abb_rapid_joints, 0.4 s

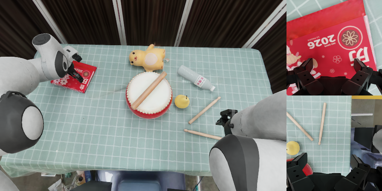R joints 0 -40 0 -154 -1 113 46, 328 -252 306, -3 -1 -100, -100 1 3, 85. L joints 14 42 2 -101 -3 144 3, 639 423 18, 2 0 -100, -51 -86 0, 85. Camera 248 -5 844, 35 3 -93, 9 -100 0
T_ROB_R: MoveAbsJ [0.3,-39.7,-0.1,-153.8,-0.9,112.8,46.1], vmax, fine, tool0;
T_ROB_R: g_MoveTo 84.9;
T_ROB_L: MoveAbsJ [13.7,42.1,1.7,-100.8,-2.7,143.7,2.8], vmax, fine, tool0;
T_ROB_L: g_MoveTo 84.6;

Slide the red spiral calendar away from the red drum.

T_ROB_L: MoveAbsJ [9.9,29.5,3.1,-126.9,-3.4,156.1,-2.4], vmax, fine, tool0;
T_ROB_L: g_MoveTo 85.0;
